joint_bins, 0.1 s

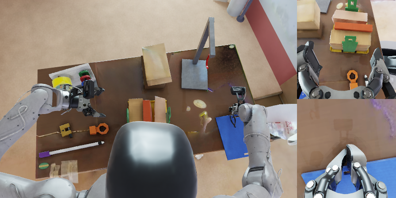R joints -49 -45 57 -60 -38 -5 55, 526 -446 11, 41 3 -91, 8 -100 0, 0. L joints 24 -10 -18 -104 27 -53 -3, 386 206 292, 18 -87 -46, -98 -21 0, 99. Camera 74 -3 1224, 35 2 -93, 10 -99 1

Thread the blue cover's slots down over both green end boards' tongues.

127 129 128 126 129 128 128 0 128 128 128 128 128 128 128 211
